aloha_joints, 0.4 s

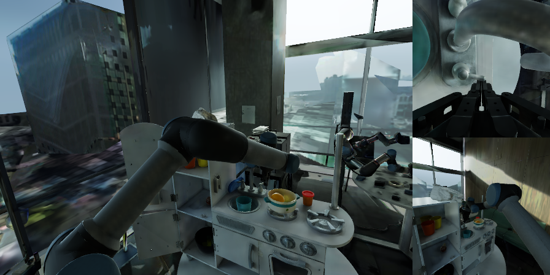R joints -192 -34 58 -129 -79 -105, 885 5 66, 27 15 -95, 96 6 28, 1. Camera -84 -367 585, 77 60 -24, 60 -80 -7
[-3.344, -0.588, 1.020, -2.247, -1.371, -1.834, 0.02]

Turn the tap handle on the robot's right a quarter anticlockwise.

[-3.336, -0.581, 1.006, -2.240, -1.373, -1.827, 0.00]
